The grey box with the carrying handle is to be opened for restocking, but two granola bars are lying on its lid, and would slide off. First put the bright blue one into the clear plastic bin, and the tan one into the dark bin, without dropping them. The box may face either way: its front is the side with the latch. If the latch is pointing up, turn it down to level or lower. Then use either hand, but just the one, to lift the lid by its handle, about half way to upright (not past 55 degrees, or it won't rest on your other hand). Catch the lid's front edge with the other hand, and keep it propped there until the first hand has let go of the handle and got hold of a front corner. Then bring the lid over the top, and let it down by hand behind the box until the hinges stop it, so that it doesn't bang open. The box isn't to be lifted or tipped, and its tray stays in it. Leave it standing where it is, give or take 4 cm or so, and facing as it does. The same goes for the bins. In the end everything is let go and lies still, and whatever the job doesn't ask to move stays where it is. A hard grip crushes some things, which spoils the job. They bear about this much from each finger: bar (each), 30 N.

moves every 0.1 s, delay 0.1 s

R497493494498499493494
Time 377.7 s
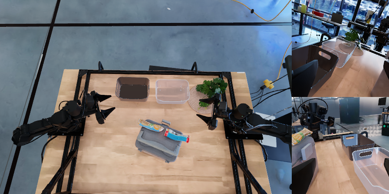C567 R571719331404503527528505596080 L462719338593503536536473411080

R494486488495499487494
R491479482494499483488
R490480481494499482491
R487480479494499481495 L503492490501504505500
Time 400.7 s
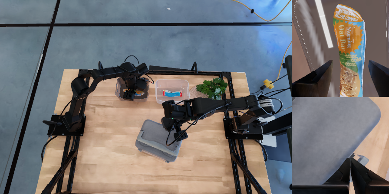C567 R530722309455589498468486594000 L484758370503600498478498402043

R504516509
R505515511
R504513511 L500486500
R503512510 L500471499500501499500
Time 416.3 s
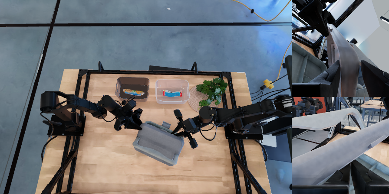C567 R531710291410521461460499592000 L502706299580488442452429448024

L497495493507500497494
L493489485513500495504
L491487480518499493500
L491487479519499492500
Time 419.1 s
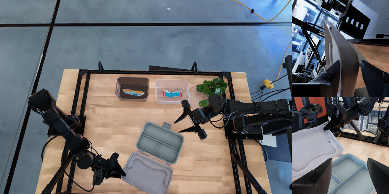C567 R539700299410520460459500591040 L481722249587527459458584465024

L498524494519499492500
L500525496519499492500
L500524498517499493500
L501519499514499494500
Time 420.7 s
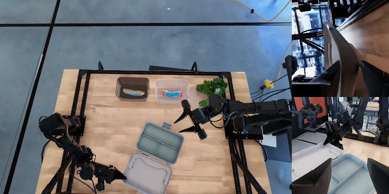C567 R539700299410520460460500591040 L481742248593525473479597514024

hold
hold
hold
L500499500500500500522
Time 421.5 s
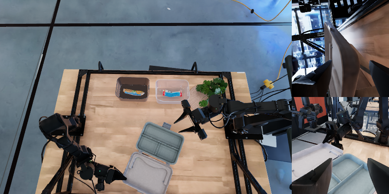C567 R539700299410520460460500591040 L481742247593524473479597515045

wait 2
L487497504
L475494507
L476484507
L485473505
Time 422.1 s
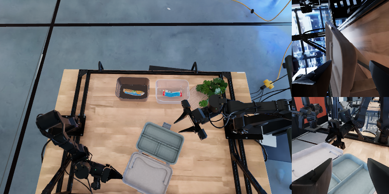C567 R539700299410520460460500591040 L475740249593524473479597515045

L492463504
L494457503
L497471501
L500490501
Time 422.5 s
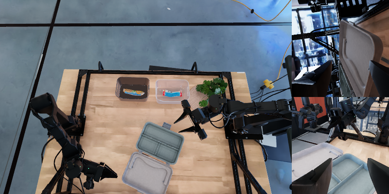C567 R539700299410520460460500591040 L472726250593524473479597515045

L500501500
hold
hold
hold
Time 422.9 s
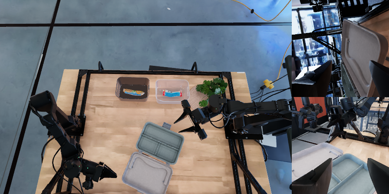C567 R539700299410520460460500591040 L472725250593524473479597515045

hold
hold
hold
hold
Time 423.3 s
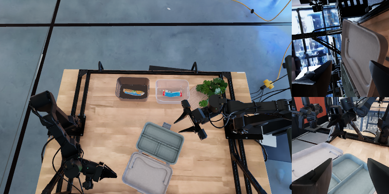C567 R539700299410520460460500591040 L472725250593524473479597515045

hold
hold
hold
hold
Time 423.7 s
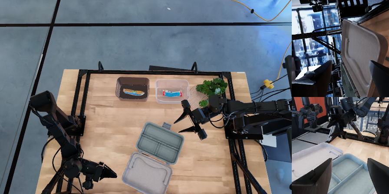C567 R539700299410520460460500591040 L472725250593524473479597515045

hold
hold
hold
hold
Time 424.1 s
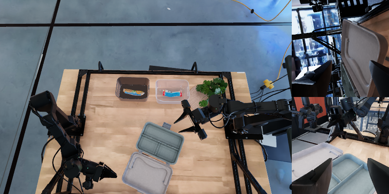C567 R539700299410520460460500591040 L472725250593524473479597515045

done
